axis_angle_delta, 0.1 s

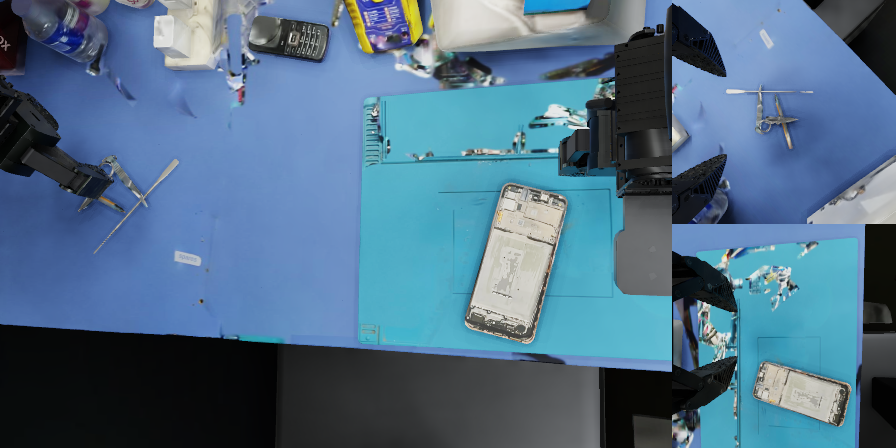R 283 -273 88, 0 0 -100, 0 100 0, 60. L 312 332 90, 1 0 -100, 67 74 1, 95. Camera 156 -204 848, 9 28 -96, 2 -96 -28

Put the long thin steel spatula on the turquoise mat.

right rotation: -0.55 0.52 0.65 0.2; gripper: 6.0
left position: -1.0 -0.2 -0.2; rotation: -0.19 0.22 -0.96 2.2
